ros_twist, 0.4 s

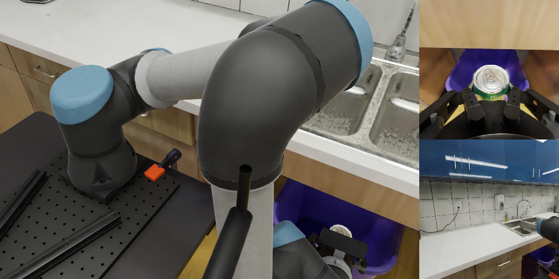R 218 -515 -186, 87 6 -50, 7 -100 0, 54. Camera -345 -482 586, 63 37 -68, 51 -86 0

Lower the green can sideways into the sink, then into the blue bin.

twist: {linear: {x: 0.192, y: -0.011, z: -0.101}, angular: {x: 0.00, y: 0.00, z: 0.00}}
gripper: {position: 0.025}
